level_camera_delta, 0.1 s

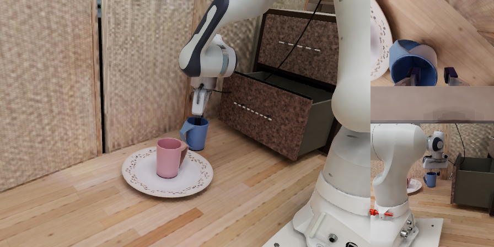R 84 413 967, 0 100 -9, 18 9 98, 44. Camera 505, 3 41 91, 100 -9 0

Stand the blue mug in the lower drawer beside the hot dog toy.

R499508504501498501499
